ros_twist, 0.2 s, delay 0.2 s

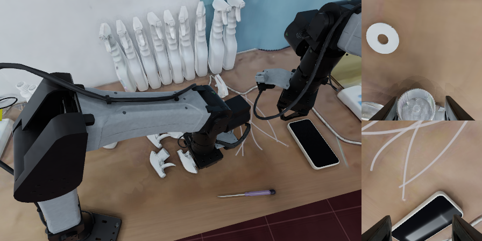R 366 -195 118, -2 -1 -100, 94 -34 -1, 54. L 227 24 29, -5 6 -100, -82 -58 0, 43. Camera 42 -1 552, 50 17 -85, 18 -98 -9

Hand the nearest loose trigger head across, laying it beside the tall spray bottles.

right_twist: {linear: {x: 0.001, y: -0.003, z: 0.001}, angular: {x: 0.00, y: 0.00, z: 0.00}}
right_gripper: {position: 0.054}
left_twist: {linear: {x: -0.005, y: 0.006, z: -0.018}, angular: {x: 0.02, y: 0.00, z: 0.00}}
left_gripper: {position: 0.043}
